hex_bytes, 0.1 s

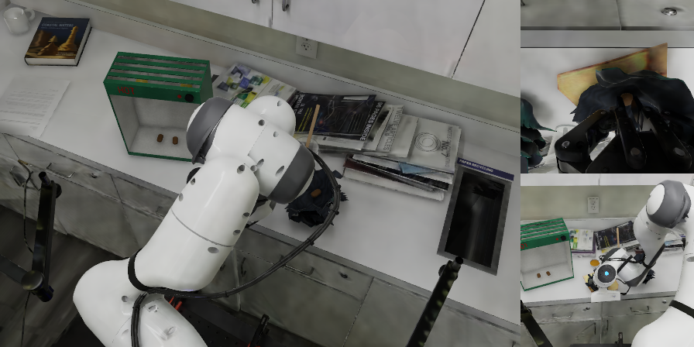R -66 1192 824, 23 83 50, -91 0 41, 17. Camera 1227, 0 80 60, 100 0 0

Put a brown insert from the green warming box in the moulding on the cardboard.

81F7FD80A800800800FFF
